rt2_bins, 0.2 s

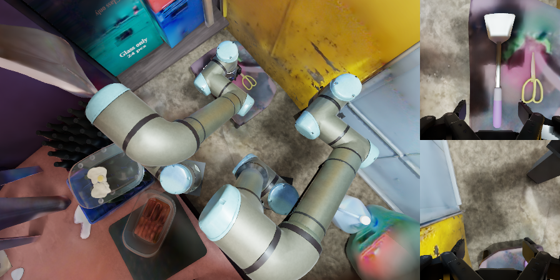R 352 -269 462, 0 0 -100, -62 79 -1, 85. L 470 82 342, 0 0 -100, 75 -66 0, 80. Camera 86 10 1391, 10 10 -99, 17 -98 -9

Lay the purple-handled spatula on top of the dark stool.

1 128 128 128 128 128 128 5 128 128 128 128 128 128 23
